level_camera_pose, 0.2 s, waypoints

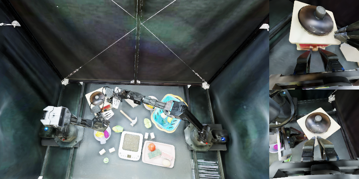R -176 1112 439, -76 65 7, 11 1 99, 4. L -209 1171 380, -18 65 74, 86 -26 44, 24. Camera 1235, 2 90 43, 100 -2 0
R456778360424565507511501599004 L448793345482565574586474544024

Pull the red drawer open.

R456780359426567506510501600003 L449793344483565574587474543009
